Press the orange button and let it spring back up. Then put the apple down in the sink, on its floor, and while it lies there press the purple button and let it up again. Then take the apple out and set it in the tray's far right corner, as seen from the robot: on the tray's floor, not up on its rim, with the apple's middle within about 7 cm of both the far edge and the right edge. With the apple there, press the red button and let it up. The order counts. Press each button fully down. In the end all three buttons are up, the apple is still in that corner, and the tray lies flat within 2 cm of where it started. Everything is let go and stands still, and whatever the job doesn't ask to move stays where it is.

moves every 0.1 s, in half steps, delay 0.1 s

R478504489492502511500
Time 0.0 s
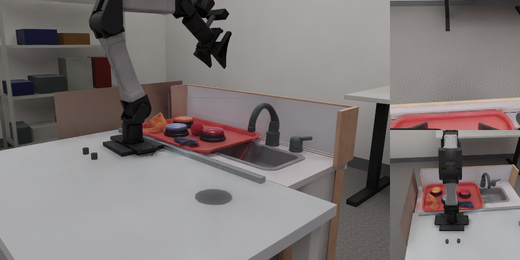C514 R520521566561564547561499421073

R455508480484504523500
R435512468473506534500
R420526460467508545500
R411542453462510552500
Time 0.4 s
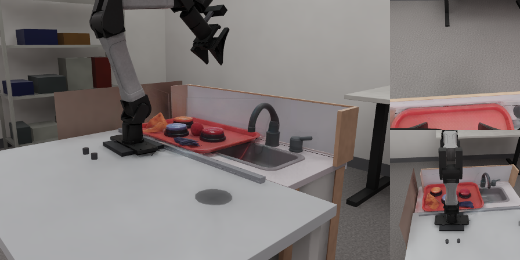C514 R515517565557570543561499420073

R405550444459512557500
R424544452466510544500
R431536455469508539500
R436528459471508536500
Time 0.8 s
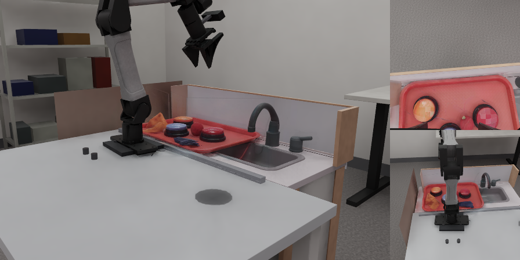C514 R504522559541587529558500419073

R440522464475508534500
R451518472480506528500
R456518473482506524500
R460516476484506523500
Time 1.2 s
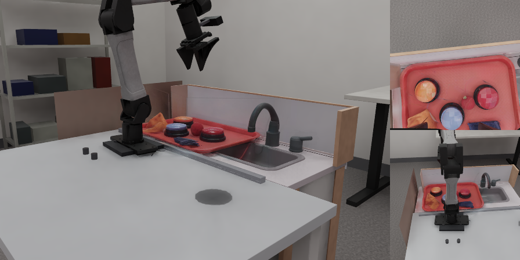C514 R498523556533592522556500417073

R464514481485504521500
R467512484486504519500
R469510485487504518500
R471510486487504518500
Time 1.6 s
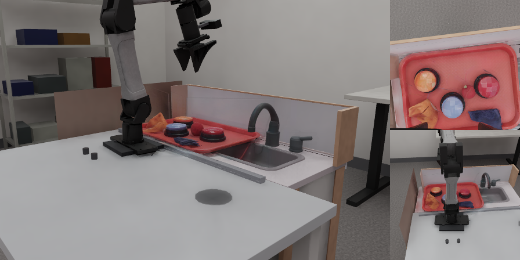C514 R495524554527595517555499417073

R471510486487504518500
R475510490489502515500
R481508492492502511500
R486506495494502508500
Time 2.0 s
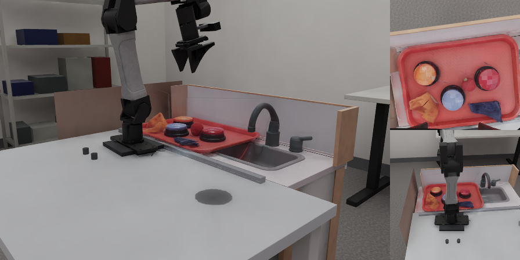C514 R493524553523596514555499416073

R488506496494502508500
R490506497495502506500
R490506497495500506500
R492506497496500505500
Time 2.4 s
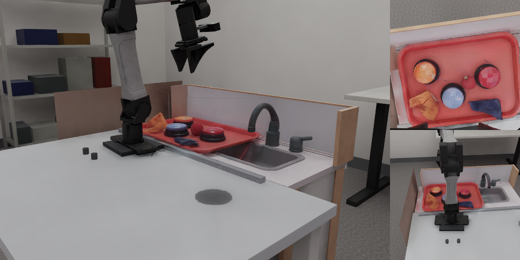C514 R492525552521597513554499416073

R496504499
hold
hold
hold
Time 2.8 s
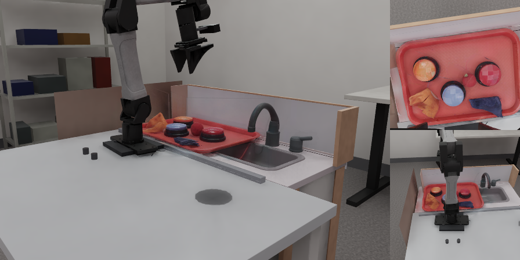C514 R491525552520597511554499416073

hold
hold
R500520517500498500460
R498538533501496498460
R498558550501492498460
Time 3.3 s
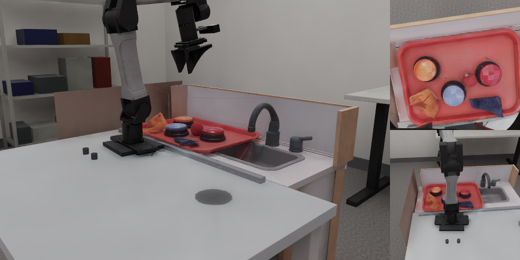C514 R490526554520597512556499417038

R501570557502492497462
R507574562504494495484
R510574564505496494500
R513570564506498492500
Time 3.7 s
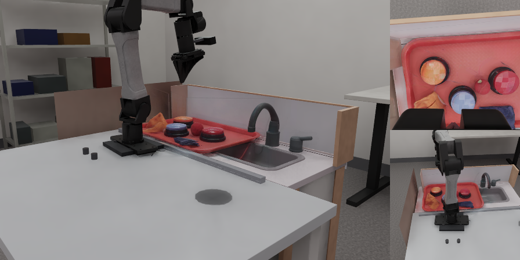C514 R488537562517598512561499420000

R513572564506498492500
R511574563507498493500
R512574558507498493500
R512578555506498492500
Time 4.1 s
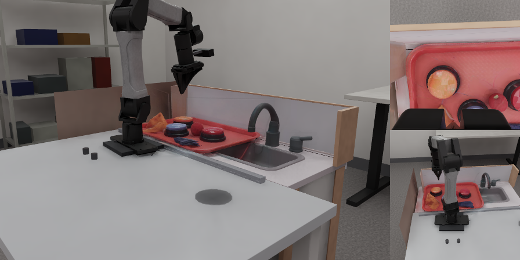C514 R488548571517598513563499422000

R511582553507496490500
R510580547507496490500
R513574534507498493500
R515566523507500493500
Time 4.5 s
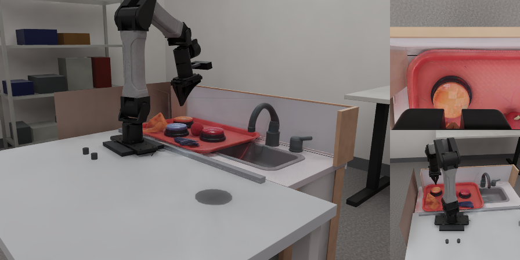C514 R487560576518597514566499424000

R515558516507500493500
R512552511505500494500
R511550508504500495500
R510550507
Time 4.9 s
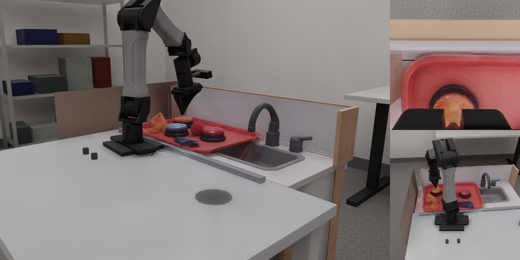C514 R488568578519597516565500424000

R508538503
R506526502
R506522502
R506522502
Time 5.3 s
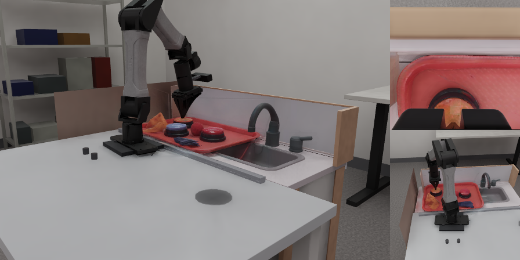C514 R488570578519597516565500424000

R506490502
R506458502
R507438500500514497500
R508424496498526499500
R509426484498538499540
R506434467496546502540
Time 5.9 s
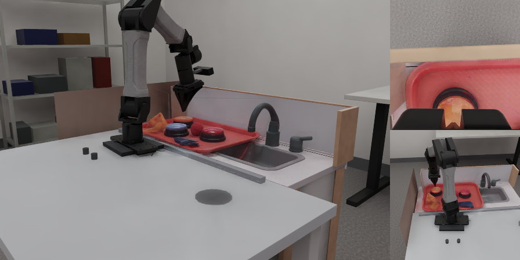C514 R489561580521597515559500419007

R506444450494550505540
R512448442494554505540
R517450436494556505528
R517452436496556505516
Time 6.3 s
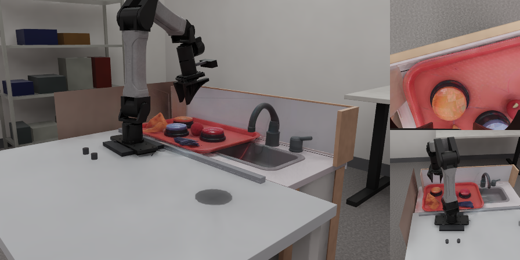C514 R491553573519598506535499406074

R517456436498554503500
R517460436498554503500
R516466437499552504500
R517470438499552504500
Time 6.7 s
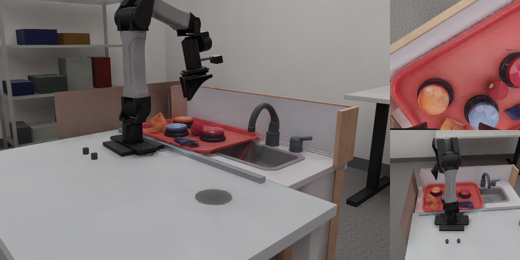C514 R493549565517598501512499401074

R517476438500552503500
R516482440500552503500
R515490442502552504500
R513500441502552504500
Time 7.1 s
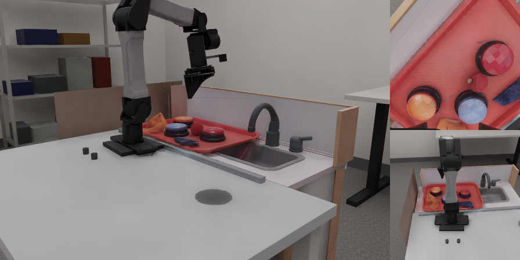C514 R498546555515599496481498402074

R511512441503550507500
R507520443503550507500
R504526451503548507500
R503526462505542504500
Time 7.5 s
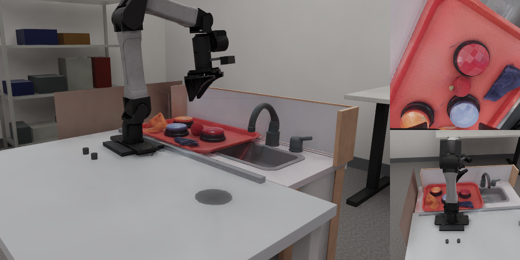C514 R500549547510599492459496409074

R504524474506536502500
R506522485507528500500
R507520493507522497500
R505518496507518497500
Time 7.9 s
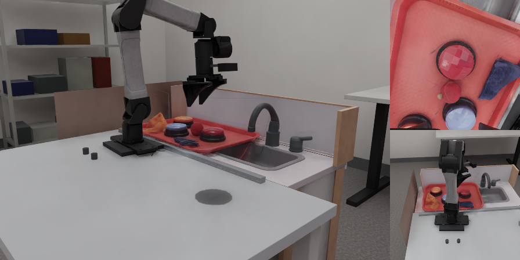C514 R500553543506599491445495416074

R504518498505516496500
R505518496505516496500
R505520496505516496500
R504516495505514496500
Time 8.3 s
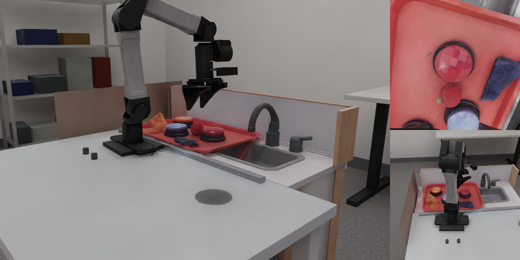C514 R500556543505599491440496420074

R505508496505510496500
R504504498505506496500
R503502500505504496500
hold
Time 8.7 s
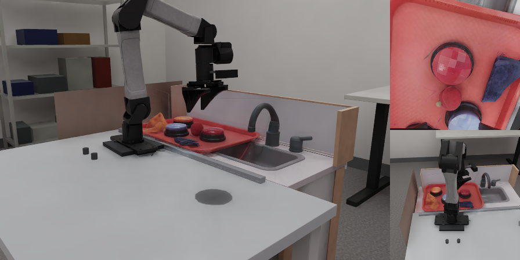C514 R500556543505600492438496421074

hold
hold
hold
hold
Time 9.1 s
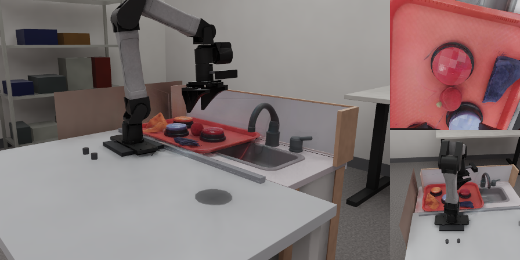C514 R500556543506600493437498422074

hold
hold
R500530500
R500552503
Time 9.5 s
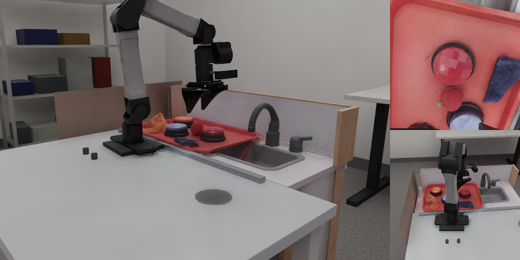C514 R500557543506600494437499422074

R501566506
R507548507
R515542511
R513538509
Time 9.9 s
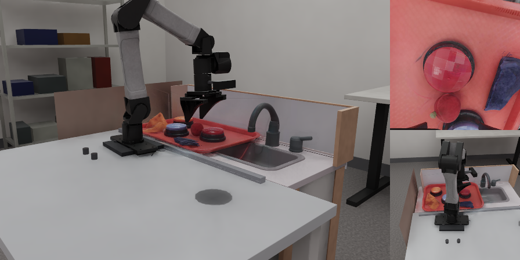C514 R500565543506600493437498423074

R509542509
R504540505
R504534505
R505528506
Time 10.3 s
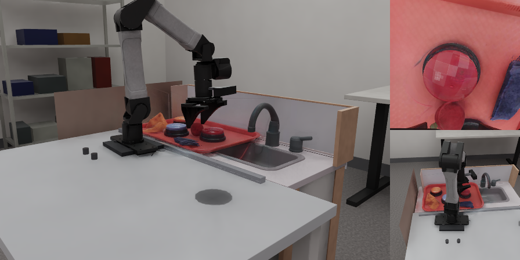C514 R500570543506600494437499423074

R503526507
R501526506
R499528504
R500522503
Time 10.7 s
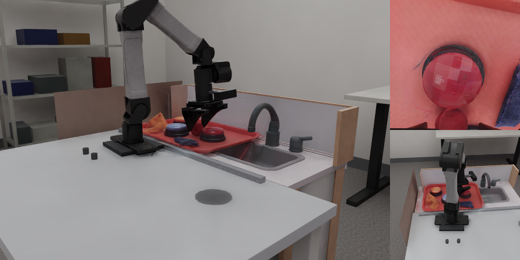C514 R501573543507600494436500423074

R500516503498498503495
R500510503499498502495
R498508503498498503490
R496508502498498503490
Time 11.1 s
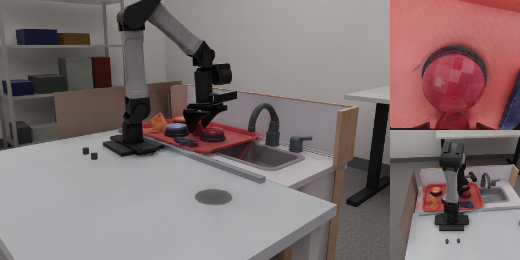C514 R501574543508600494436501423066

R494508501498498503490
R497508500498500503490
R497506500499500502490
R497504500499500502490
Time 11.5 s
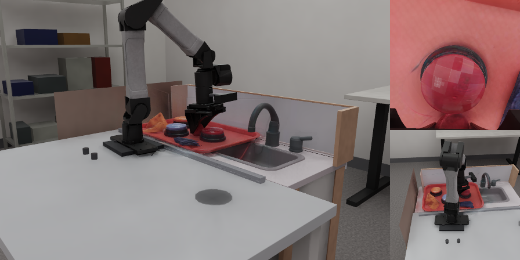C514 R501575543506600494436499423040

R499500502500498500490
R500500500500498500490
R500500500500500500490
R500500500500500500495
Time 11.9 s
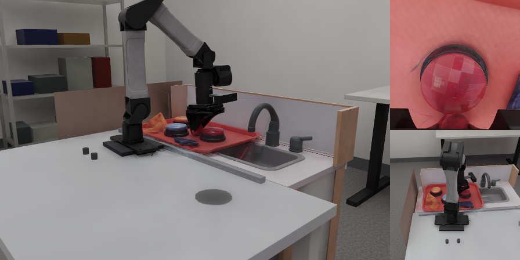C514 R501575544506600494436499423034

R498500499500500500495
R498500499500500500495
R498500499500500500505
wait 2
R500464500
R500428500
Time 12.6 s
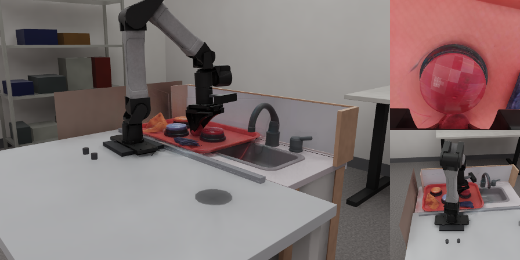C514 R500574543505600493436498423034

R508402489
R521388478502504497500
R524412453
R522440429499504504500
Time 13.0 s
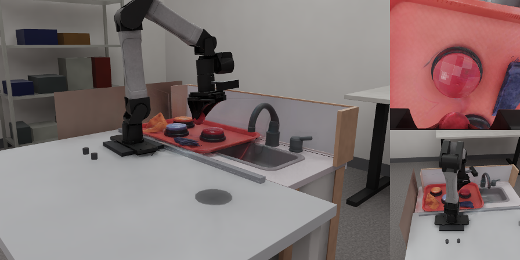C514 R505561540508600494434501425034

R520462418500502507500
R525468417501498506500
R532472425500494503500
R538478427502492501500
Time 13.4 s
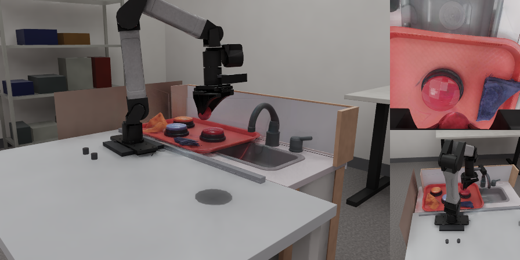C514 R509557528505600493430499429034

R540484425502492501500
R538486424502492501500
R539488422503494500500
R539488422501494498500
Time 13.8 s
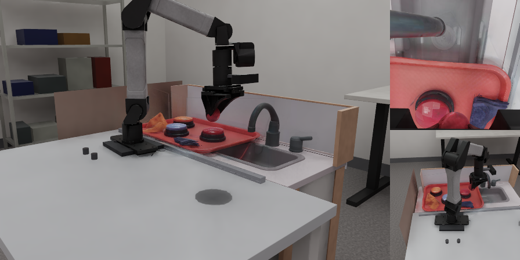C514 R515557516503600493429498429034

R538488424501494498500
R541492423501494498500
R542494422501494498500
R542498422
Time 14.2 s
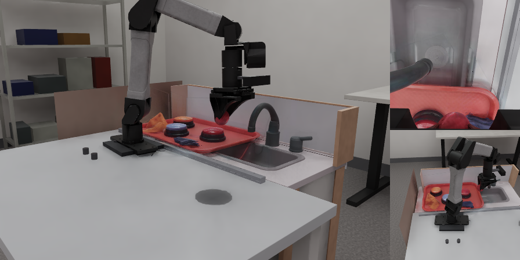C514 R521557504503600494428498430034

R543502423
R548506424500496497500
R548508426
R554518435
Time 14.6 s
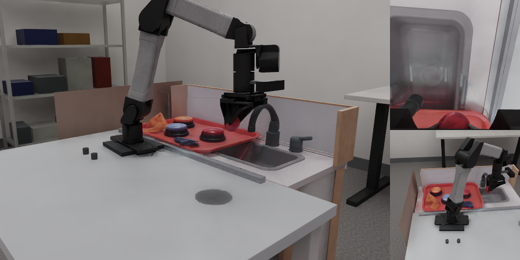C514 R527559492502600494428497431034

R561524443501498496500
R568536460
R572542476499498494500
R571550494499498494500
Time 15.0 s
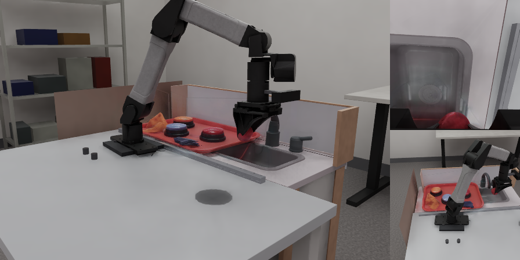C514 R536566485502600494428497431034

R571554507497498493500
R571554514499500492500
R563558519499500492500
R553558511499502492500
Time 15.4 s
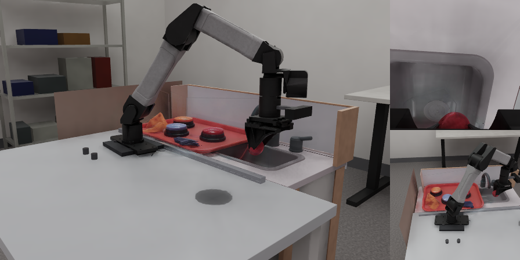C514 R544577488501600494429497429034

R539544504499504492500
R530540497497504493500
R521538495497504493500
R514540498
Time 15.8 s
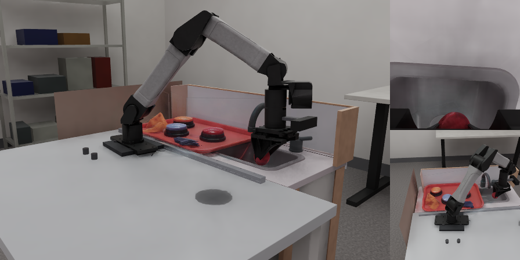C514 R548582488504600494429498430034

R506542499
R504536501
R506530499
R506526499
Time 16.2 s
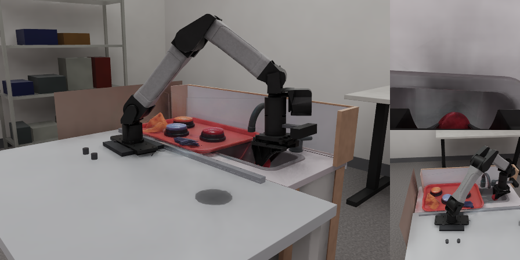C514 R548587488504600494428499430034

R506526499
R503528500
R503524500
R502518501500500500534
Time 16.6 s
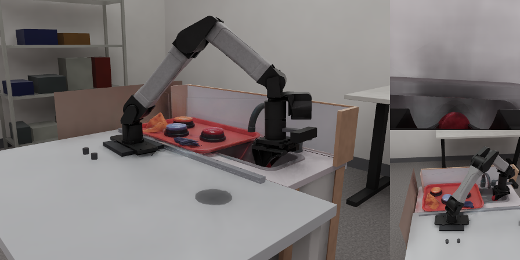C514 R548590488505600493428499430034

R503512500500500500534
R503510500500500500524
R502508501
R500508500
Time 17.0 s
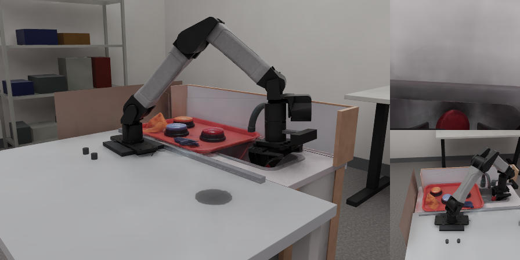C514 R548591488505600493428499430070

R500506500
R500504500
hold
hold
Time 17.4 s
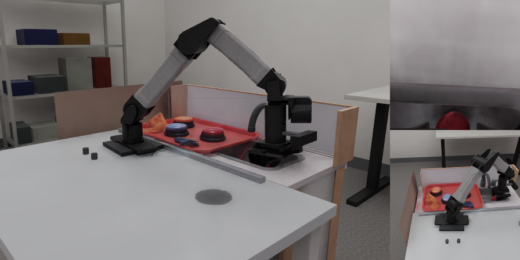C514 R548592488505600493428499430069

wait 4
R503464500
R501428498
R496394495500502500500
R494368491
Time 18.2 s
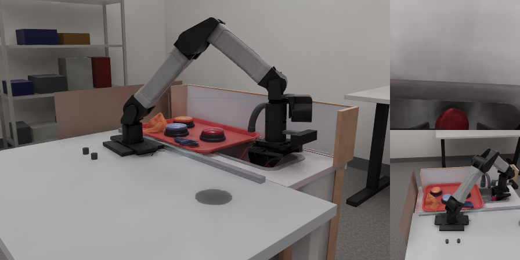C514 R548588488502600494428498430069

R477366481500504497495
R459376471500504497495
R437398467502504501490
R423416464503504502490
